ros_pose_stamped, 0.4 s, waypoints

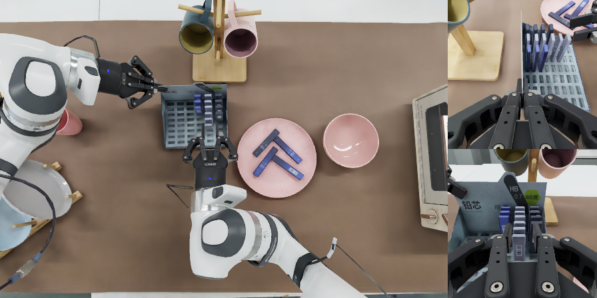R 579 32 118, 96 2 -27, 2 -100 0, 32. L 681 155 130, 1 -77 -63, -100 -1 0, 3. Camera 439 -1 854, 12 0 -99, -1 -100 0
right_pose: {position: {x: 0.5792, y: 0.0316, z: 0.1177}, orientation: {x: -0.798, y: -0.009, z: -0.602, w: 0.005}}
right_gripper: {position: 0.0316}
left_pose: {position: {x: 0.6815, y: 0.1547, z: 0.1298}, orientation: {x: 0.642, y: -0.636, z: 0.304, w: 0.301}}
left_gripper: {position: 0.0032}

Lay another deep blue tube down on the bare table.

right_pose: {position: {x: 0.5426, y: 0.0171, z: 0.1539}, orientation: {x: -0.858, y: -0.055, z: -0.511, w: -0.021}}
right_gripper: {position: 0.0310}
left_pose: {position: {x: 0.6818, y: 0.1597, z: 0.1269}, orientation: {x: 0.644, y: -0.638, z: 0.297, w: 0.301}}
left_gripper: {position: 0.0001}
